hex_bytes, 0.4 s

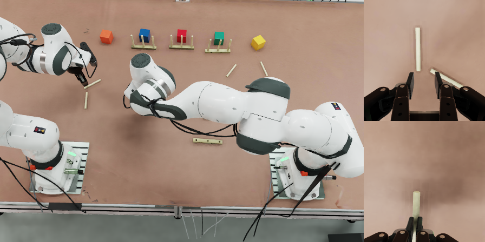R -135 1116 574, -2 100 2, -100 -2 -6, 8. L -447 1095 686, 0 100 0, 56 0 -83, 35. Camera 1169, 1 91 40, 100 -2 0

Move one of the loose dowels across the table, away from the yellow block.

7FB7FF84F7F080A7FDFFD800800800800800800981
